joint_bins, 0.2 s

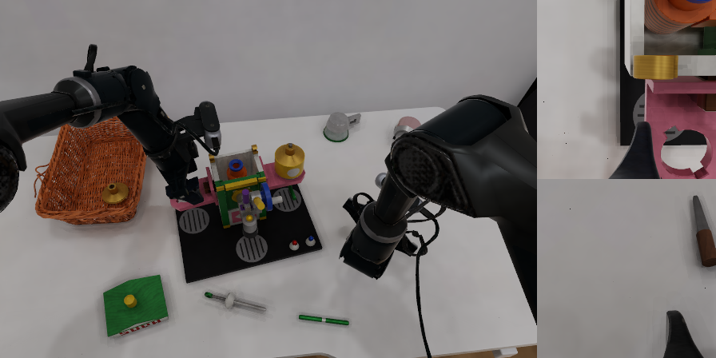R joints 29 139 -49 67 -51 9, 377 -274 51, 62 -45 -64, -69 -71 -17, 27. L joints -21 134 -102 -16 55 67, 435 85 139, 4 -27 -96, -99 -15 0, 66. Camera 8 -5 695, 60 -7 -80, -11 -99 0

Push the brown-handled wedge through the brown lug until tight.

120 137 122 127 120 126 70 128 128 128 128 128 128 167
